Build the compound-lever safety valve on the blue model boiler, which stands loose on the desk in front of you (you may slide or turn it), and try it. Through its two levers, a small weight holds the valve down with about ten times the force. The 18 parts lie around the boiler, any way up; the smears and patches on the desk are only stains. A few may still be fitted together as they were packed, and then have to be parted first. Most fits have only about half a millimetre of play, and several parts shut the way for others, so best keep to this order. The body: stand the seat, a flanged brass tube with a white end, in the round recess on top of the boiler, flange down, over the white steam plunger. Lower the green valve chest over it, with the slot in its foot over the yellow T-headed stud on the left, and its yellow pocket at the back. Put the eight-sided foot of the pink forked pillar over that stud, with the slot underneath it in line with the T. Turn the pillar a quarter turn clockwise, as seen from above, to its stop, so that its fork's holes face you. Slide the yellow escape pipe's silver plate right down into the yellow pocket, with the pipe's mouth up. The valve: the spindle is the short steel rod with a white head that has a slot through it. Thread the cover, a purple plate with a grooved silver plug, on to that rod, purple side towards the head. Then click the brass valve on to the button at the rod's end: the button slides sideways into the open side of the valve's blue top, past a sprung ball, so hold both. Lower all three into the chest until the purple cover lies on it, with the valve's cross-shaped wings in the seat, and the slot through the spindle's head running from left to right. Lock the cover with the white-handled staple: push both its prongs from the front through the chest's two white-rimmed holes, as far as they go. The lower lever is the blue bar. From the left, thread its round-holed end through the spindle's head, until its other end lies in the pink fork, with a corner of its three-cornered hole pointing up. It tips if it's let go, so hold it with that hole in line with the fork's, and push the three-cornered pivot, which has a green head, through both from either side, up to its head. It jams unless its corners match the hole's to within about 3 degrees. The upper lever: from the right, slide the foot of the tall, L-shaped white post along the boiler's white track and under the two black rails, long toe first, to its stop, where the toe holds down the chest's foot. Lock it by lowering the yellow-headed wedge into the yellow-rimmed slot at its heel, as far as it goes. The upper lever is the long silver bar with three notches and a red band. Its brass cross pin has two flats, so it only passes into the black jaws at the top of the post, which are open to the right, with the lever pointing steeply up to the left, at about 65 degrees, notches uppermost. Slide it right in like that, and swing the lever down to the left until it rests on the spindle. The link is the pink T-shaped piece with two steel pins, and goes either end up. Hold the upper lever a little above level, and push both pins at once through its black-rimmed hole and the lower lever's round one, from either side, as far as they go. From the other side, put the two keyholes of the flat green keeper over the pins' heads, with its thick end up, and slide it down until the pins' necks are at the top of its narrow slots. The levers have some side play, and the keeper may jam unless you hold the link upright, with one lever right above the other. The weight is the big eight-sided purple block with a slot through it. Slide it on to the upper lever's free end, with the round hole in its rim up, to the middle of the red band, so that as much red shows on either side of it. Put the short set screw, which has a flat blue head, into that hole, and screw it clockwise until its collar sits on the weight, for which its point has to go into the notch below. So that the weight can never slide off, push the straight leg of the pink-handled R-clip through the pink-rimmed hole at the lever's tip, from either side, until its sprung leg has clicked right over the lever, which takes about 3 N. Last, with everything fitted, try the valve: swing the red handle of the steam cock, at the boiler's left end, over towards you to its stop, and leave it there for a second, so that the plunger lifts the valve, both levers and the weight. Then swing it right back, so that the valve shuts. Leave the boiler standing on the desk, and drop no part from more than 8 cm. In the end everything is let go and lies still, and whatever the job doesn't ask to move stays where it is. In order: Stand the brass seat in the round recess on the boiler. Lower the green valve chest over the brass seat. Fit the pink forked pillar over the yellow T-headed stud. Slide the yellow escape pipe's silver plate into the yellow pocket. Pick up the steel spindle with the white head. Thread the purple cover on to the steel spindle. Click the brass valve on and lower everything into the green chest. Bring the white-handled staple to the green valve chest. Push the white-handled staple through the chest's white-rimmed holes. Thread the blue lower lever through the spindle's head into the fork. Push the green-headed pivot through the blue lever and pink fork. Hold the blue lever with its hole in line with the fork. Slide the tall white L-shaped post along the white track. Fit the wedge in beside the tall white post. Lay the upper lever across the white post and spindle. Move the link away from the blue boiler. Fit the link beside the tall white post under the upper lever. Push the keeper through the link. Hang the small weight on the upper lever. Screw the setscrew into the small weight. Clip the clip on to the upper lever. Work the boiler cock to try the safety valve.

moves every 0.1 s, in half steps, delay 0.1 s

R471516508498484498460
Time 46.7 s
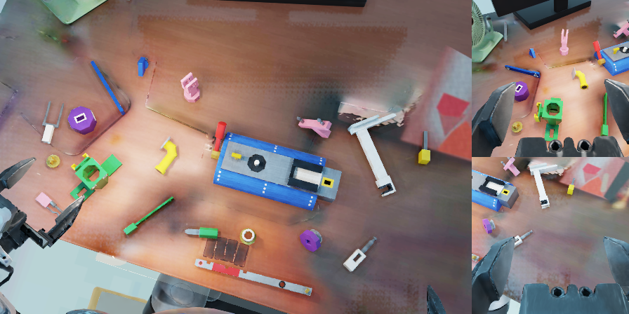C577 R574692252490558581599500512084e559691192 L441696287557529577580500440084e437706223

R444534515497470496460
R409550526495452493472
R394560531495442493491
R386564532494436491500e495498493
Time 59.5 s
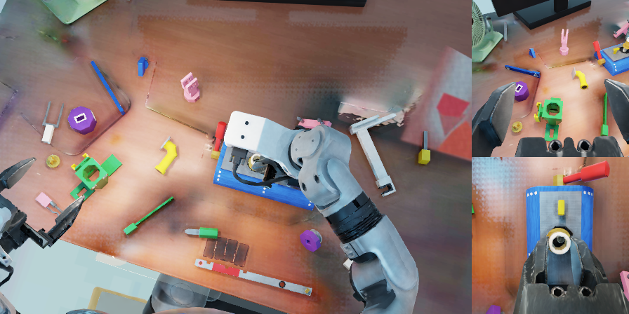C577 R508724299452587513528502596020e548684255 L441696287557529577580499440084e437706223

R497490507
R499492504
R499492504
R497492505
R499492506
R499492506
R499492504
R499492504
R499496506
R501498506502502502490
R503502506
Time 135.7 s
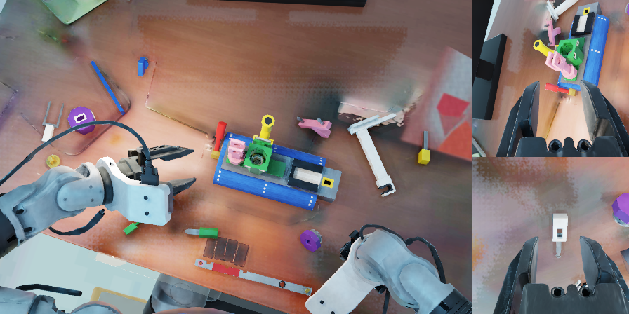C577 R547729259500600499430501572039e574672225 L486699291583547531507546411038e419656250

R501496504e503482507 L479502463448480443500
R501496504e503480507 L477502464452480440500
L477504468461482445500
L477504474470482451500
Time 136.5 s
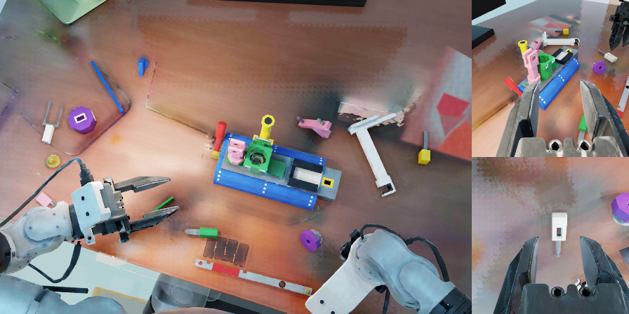C577 R547729259500600500430500572039e575670226 L480702283593517532533497405038e420660254

L502494498
L504490501
L502496498
L501498496
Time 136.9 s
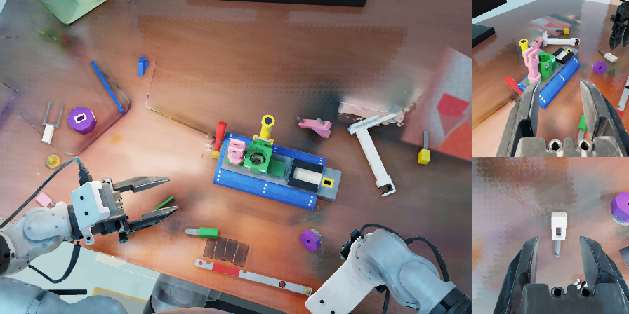C577 R547729260500600500430500572039e575670226 L480702283593517532533496406038e419661253

L501498496
L501498496
L501498496
L501498496
L501498496
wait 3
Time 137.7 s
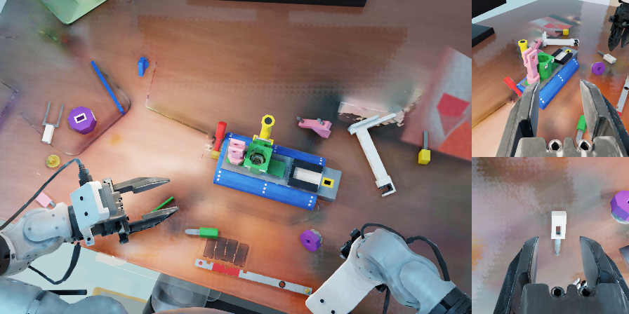C577 R547729260500600500430500572039e575670226 L480702282593516532533495406038e419661253

hold
hold
R500508500
R500516500498500502500
R500522500
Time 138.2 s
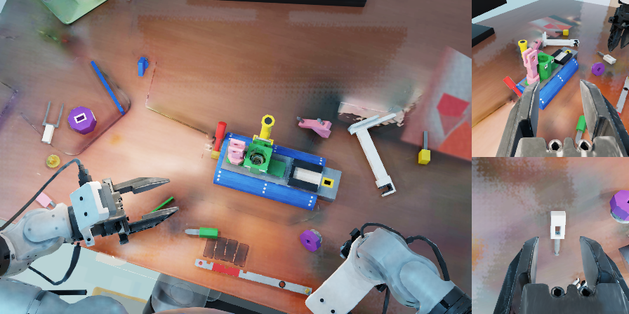C577 R547729260499600500431500572039e575670226 L480702282593516532533495406038e419661253

R502522498
R501520496
R501518496500498500500
R502518498
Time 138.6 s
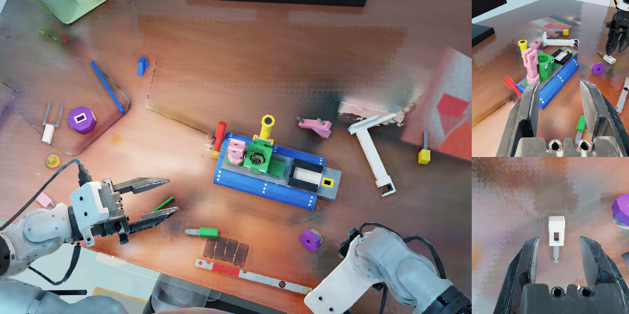C577 R547732260498600500431499572039e574672226 L480702282593516532533495406038e419661253

R502516498
R501516496
R501514496
R499512496
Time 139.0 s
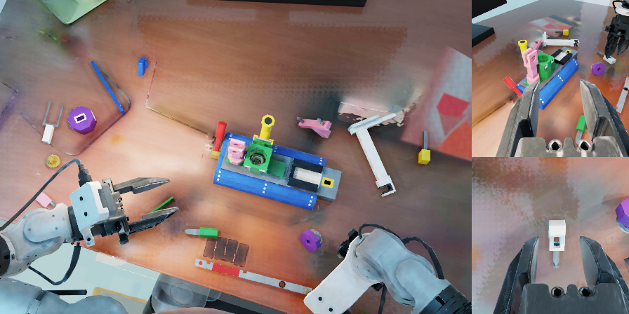C577 R547734260498600500431499572039e574673227 L480702282593516532533495406038e419661253

R502512498498498500500
R501512496
R501512496
R499510496
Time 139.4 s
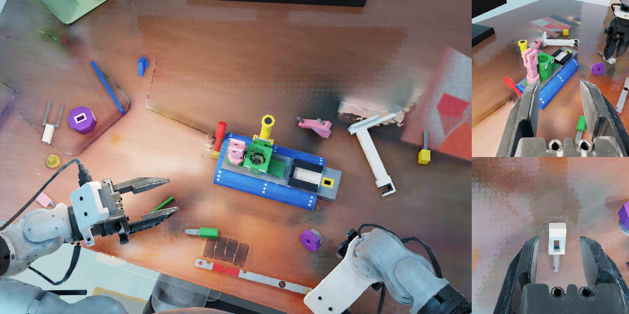C577 R547736260497600499431499572039e574674227 L480702282593516532534495406038e419661253

R501512496
R501512496
R501514496
R501512496
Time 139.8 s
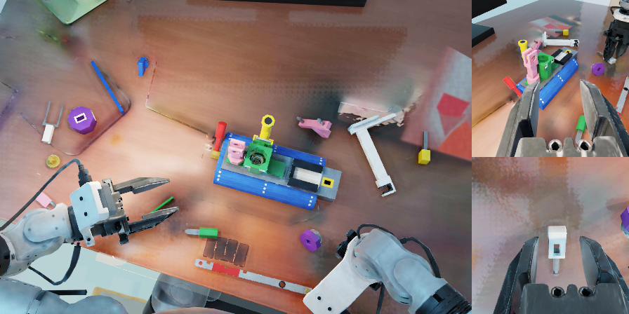C577 R547737260497600499431498572039e573675227 L480702282593516532534495406038e419661253

R501512496
R501508496500500500460
R499506496500498500460
R501504496500498498475
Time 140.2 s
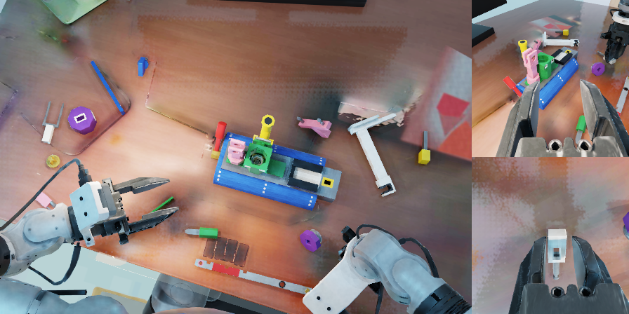C577 R547738260497600499431498572020e573675227 L480702282593516532534495406038e419661253

R501502496500498498484
R501504496500498498484
R501504496498498500484
R501502496
R501502496
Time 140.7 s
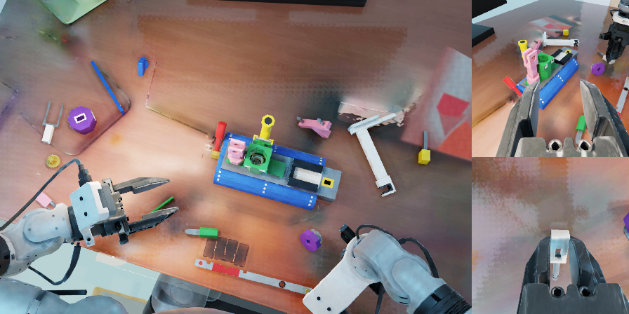C577 R547739260497600500430498572017e573675227 L480702282593516532534495406038e419661253

R501504496
R501504496
R501502496
R501502496
R501502496
R501504496
R501504496
R501502496
R501502496
R501502496
R501502496
R501502496
R501502496
R501502496
R501502496
R499502496
R499502496
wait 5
R502478498
R503452495
R511454496
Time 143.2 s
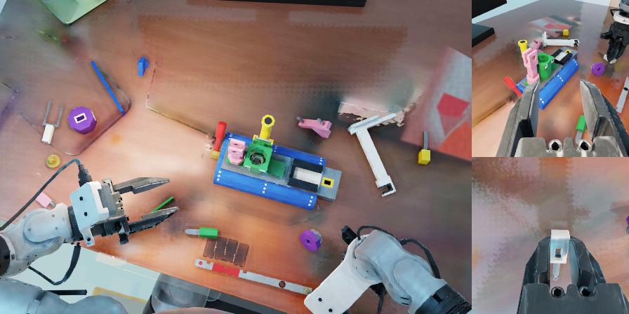C577 R547738260497600499430499572016e573675227 L480702282593516532534495406038e419661253

R517470503
R525486501
R529490501
R530490498
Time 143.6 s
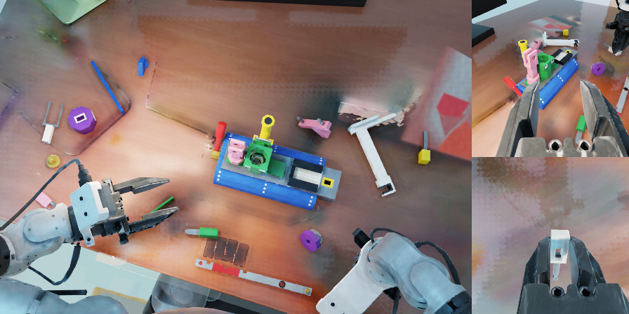C577 R551733258498600498430500572016e575670224 L480702282593516532534495406038e419661253

R531490500
R521492502
R523494504
R527496501
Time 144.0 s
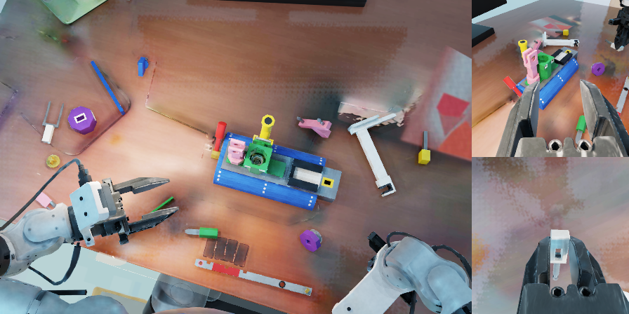C577 R556732256497600498430500571016e576667221 L480702282593516532534495406038e419661253

R531496500
R529494501504500499490
R527494503
R525494503
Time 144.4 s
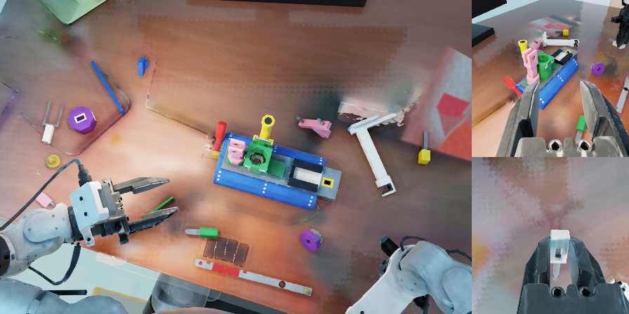C577 R560732255497600497430499572016e576665220 L480702282593516532534495406038e419661253

R525496503
R523496504
R521496504
R517496505
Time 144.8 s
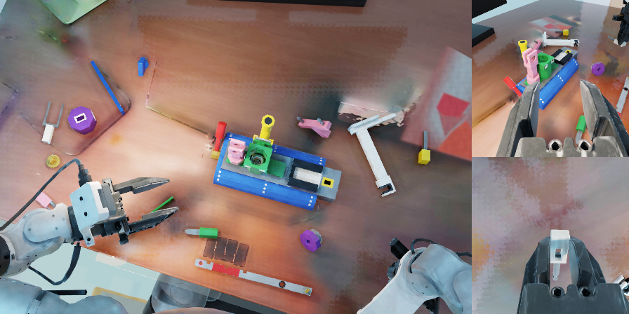C577 R563732254496600498430499572016e576664219 L480702282593516532534495406038e419661253

R517496505
R517494505
R519494504
R519494504
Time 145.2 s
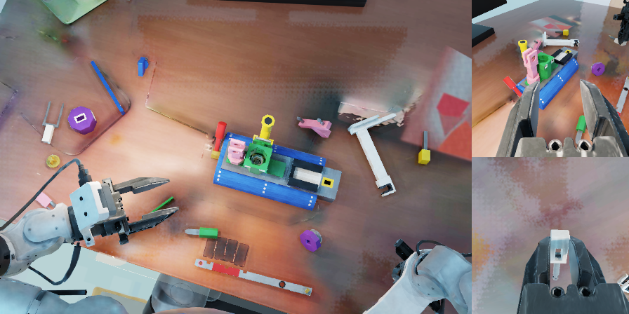C577 R565732254496600498430499571016e576663218 L480702282593516532534495406038e419661253

R517496505
R515496505
R515496505
R517494505
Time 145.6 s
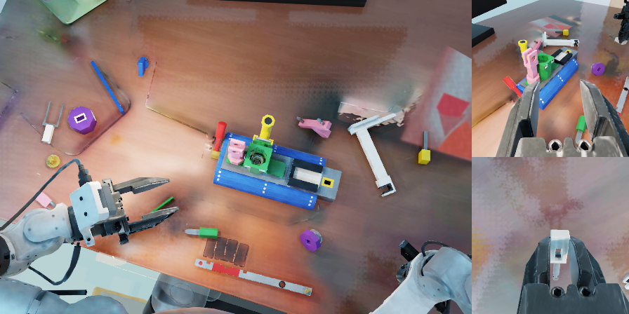C577 R567732254496600498430499571016e576663218 L480702282593516532534495406038e419661253

R517494503
R517496503
R517496505
R517496505
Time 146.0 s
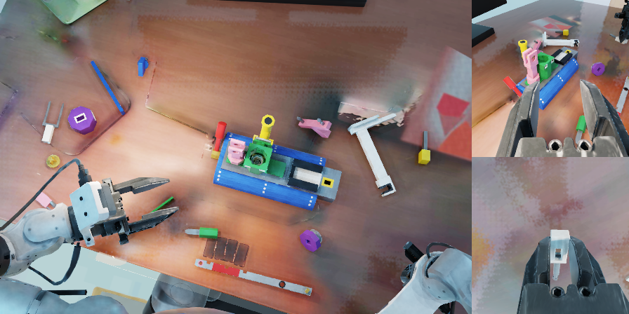C577 R568732253496600498430499571016e576662218 L480702282593516532534495406038e419661253

R517494505
R513494506
R511494506
R509494506
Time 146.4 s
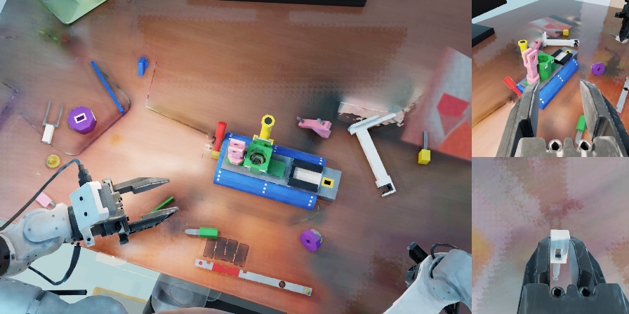C577 R570732253496600498430499571016e576662218 L480702282593516532534495406038e419661253

R509494506
R507496507
R507496507
R507496507
R507494507
R507494507
R507496507
R507496507
R507496507
R507496507
R507494507
R507494507
R507496507
R507496507
R507496507
R507496507
R507496507
R505496507
R505496505
R505496505
R505496505
R505496505
R505496505
R503496506
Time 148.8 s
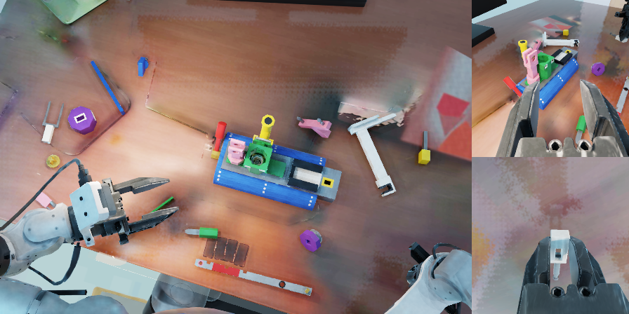C577 R570732253497600499430499571016e576662218 L480702282593516532534495406038e419661253

R503498504
hold
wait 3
L513506495513512506518
L527512493525526513518
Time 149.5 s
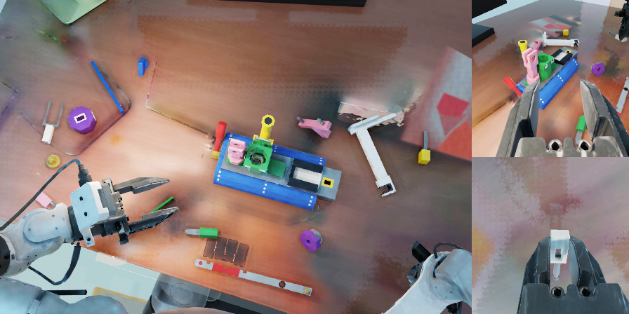C577 R571732253497600499430498572016e576662218 L480702282593516532533495406042e420661254

L538518488539544521509
L543522490546550526500
L544526487548554527500
L546526487550554527500
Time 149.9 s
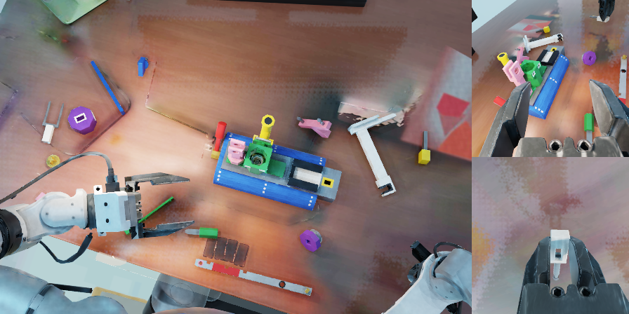C577 R571732254497600499430498572016e576662218 L487704280597522511507518402055e422662259

L547526489550554527500
L545526491550552527500
L544526494550552527500
L546524493550552527500e531506535
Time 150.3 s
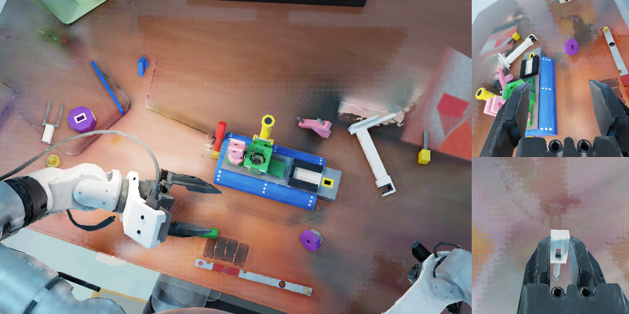C577 R571732254497600499430498572016e576662218 L495709276592537487470543415055e427663266

L546524493550552525500e536506536
L546520497552552525500
L548518497554554524500
L547518499552552525500
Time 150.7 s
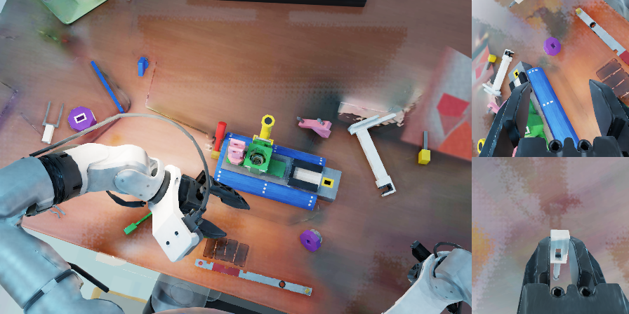C577 R571732254497600499430498572016e576662218 L503714273577556471438556445055e434664273

L547520499551552523500
L547520501551552523500
L548520505553550522500
L548516507553550522500e582496523
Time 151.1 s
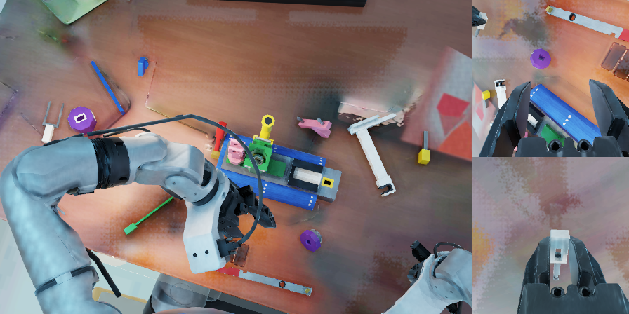C577 R571732254497600499430498572016e576662218 L510719270556575465418555487055e447663280

L548516507553550522500e587498516
L553512508553550520500
L553512510553550520500
L553512510551550521500
